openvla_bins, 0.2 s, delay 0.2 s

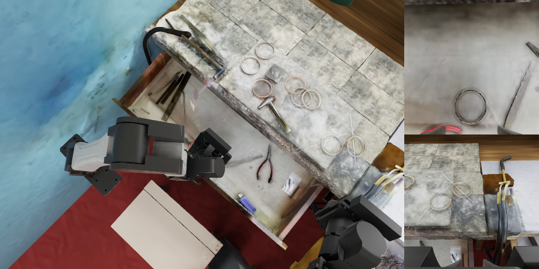R 338 187 657, 55 -45 70, 74 65 -16, 31. L 31 72 919, 48 -33 81, 73 66 -16, 74. Camera 755, -1 -24 -97

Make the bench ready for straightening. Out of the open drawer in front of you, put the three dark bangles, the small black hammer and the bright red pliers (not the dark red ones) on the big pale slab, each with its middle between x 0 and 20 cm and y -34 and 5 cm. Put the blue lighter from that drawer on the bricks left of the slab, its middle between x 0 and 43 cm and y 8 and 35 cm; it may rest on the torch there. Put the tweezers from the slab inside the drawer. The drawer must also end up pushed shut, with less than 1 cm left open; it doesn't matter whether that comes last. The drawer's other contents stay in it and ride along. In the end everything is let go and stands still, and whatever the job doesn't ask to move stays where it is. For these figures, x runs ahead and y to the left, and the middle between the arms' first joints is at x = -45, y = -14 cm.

128 128 128 128 128 128 106 134 119 131 128 130 131 254
